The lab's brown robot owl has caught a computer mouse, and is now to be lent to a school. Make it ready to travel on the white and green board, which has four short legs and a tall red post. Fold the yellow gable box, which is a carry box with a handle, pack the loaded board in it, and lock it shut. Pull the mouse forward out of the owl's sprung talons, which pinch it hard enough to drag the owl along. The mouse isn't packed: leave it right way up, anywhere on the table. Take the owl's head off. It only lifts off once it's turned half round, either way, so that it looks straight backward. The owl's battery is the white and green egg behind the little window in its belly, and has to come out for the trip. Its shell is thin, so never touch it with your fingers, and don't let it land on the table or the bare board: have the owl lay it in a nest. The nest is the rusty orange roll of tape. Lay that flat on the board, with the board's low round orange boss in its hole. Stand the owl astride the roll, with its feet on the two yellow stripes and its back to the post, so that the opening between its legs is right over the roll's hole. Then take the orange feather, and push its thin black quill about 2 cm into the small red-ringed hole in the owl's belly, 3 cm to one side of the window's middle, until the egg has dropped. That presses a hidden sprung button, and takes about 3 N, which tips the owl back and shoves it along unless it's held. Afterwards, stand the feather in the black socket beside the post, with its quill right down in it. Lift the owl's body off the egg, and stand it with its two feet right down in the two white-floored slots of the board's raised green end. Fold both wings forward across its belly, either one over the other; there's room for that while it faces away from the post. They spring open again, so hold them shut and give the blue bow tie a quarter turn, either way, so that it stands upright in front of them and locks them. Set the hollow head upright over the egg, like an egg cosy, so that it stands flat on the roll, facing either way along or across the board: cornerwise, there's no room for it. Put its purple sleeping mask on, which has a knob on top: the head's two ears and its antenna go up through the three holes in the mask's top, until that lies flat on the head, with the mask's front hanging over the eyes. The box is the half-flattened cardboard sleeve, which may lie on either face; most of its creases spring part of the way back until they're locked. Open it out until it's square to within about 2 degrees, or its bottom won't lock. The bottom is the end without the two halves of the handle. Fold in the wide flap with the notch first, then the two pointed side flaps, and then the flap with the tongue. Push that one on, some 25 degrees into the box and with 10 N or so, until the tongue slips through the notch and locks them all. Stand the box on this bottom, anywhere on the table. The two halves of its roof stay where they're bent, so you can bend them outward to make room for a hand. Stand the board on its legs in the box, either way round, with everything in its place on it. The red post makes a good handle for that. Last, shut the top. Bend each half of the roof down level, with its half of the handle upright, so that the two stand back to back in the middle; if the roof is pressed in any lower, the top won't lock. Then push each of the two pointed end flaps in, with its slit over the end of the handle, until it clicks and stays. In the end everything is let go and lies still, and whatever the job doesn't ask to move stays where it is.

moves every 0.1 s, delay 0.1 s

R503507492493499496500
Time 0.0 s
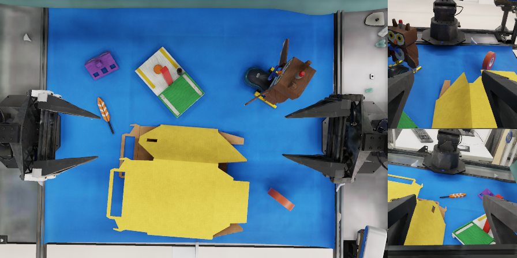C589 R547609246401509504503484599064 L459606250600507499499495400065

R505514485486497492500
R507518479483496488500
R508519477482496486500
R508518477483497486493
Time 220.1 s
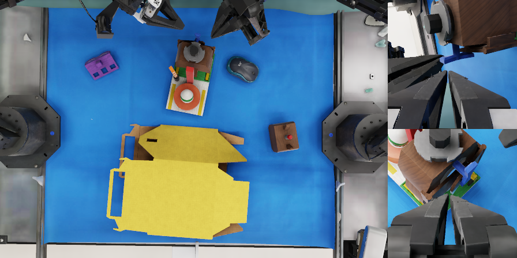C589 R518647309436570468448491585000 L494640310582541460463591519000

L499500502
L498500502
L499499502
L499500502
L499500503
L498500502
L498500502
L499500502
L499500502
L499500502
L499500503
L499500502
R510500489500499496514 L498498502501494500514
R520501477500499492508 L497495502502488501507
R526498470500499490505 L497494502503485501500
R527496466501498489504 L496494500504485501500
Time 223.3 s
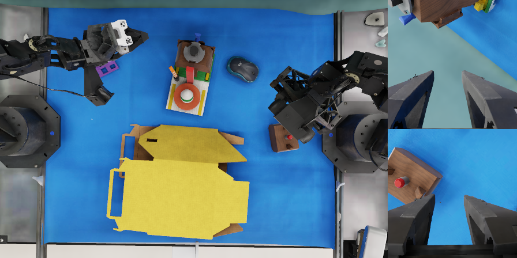C589 R561647260483596479431504572027 L474640302573556538438579502027

R520504480507490497500 L480514492504492509500
R510504492503495498500 L489510495500496508500
R510505494503496498500 L489512496498495509500
R512513489505494498500 L478516492497490512500
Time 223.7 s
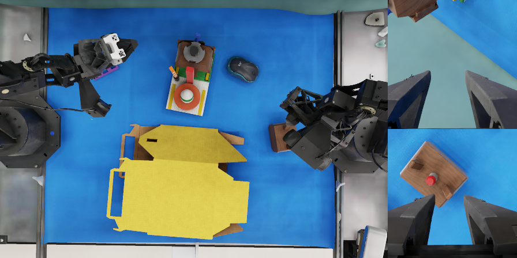C589 R567647253486598484424500565027 L467642299566559547432573503032

R513522483506492498500 L469520486498487515500
R508521487504493498500 L476518487499491513500
R505513494502496499500 L476518489500492515500
R502506500 L472521490501490519500
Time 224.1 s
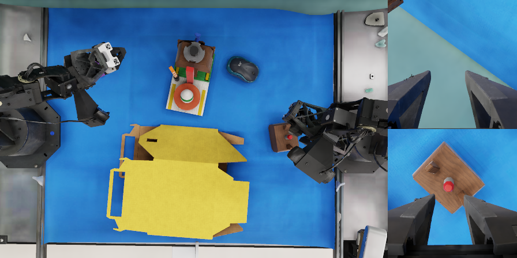C589 R570651248488598487420498559027 L459646295551567553424564492032

R502504501 L472522488501490522500
R501504501 L475521488500491523500
R501504501 L478520492500490525500
R501504501 L483517494500490524500
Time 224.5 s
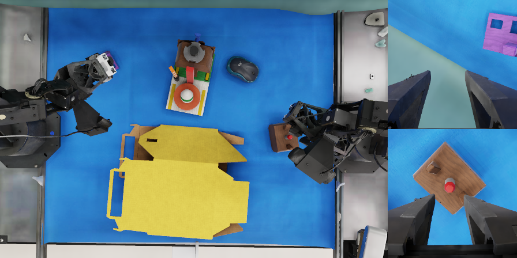C589 R571652248487598487419497559027 L450652292528576559414546480032

R501505501 L489514495500491524500
R501504501 L491513497500491524500
R501504501 L494512498500490524500
R501504501 L496512499499490523500
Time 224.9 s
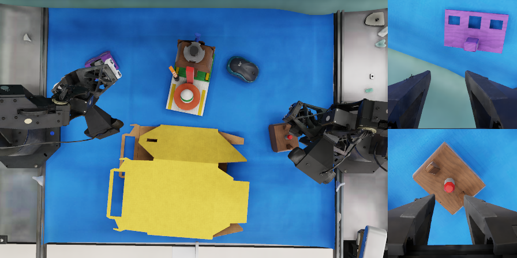C589 R570652248487598487419497559027 L445657290499580559408523467032

R501504501 L498512502500494517500
R501504501 L498512505500497512500
R501504501 L499511506500499508500
R501504501 L499510507500499507500
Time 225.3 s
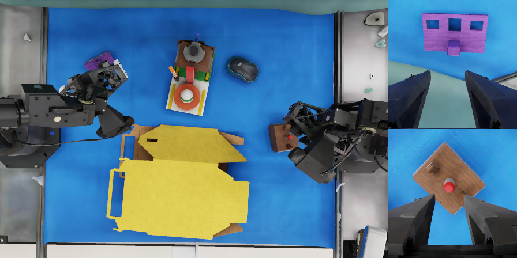C589 R570652248487598487419497559027 L443661290481580558409508459032

R502504501 L498510508500499507500
R501504501 L498510508501499506500
R501504501 L498509508501500506500
R501503501 L499507506501500505500
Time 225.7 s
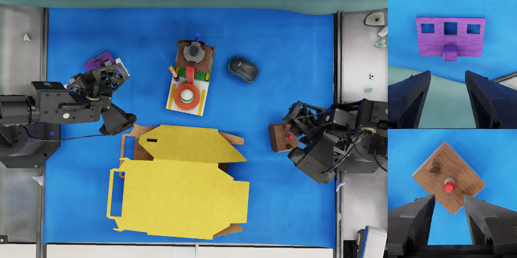C589 R571652248487598487419497559027 L442663291477579557410504457032

R501503501 L501504506501501504500
R501503501 L501503505501501503500
R501504501 L501503504501501503500
R501503501 L501503504501501503500
R501503501 L501502504501501503500
R502503501 L501503504501501503500
R502503501 L501502505501501503500
R501503501 L501503504501501503500
R501503501 L501503504501501503500
R501503501 L501503504501501503500
R502503501 L501503504501501503500
R502504501 L501503504501501503500
R501503501 L501503504500501503500
R500512501 L497511510499500502500
R500520502 L494518514498500501500
